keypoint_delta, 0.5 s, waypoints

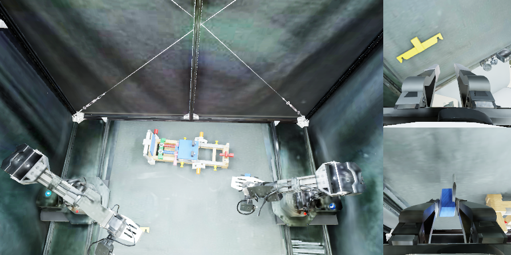R 290 1178 314, 12 89 44, -98 4 19, 23. L -182 1047 81, 20 97 -11, 87 -23 -44, 24. Camera 1236, 3 90 44, 100 -3 0

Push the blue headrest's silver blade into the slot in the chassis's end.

R505491485514513412544522415 L526493518519494524520496490
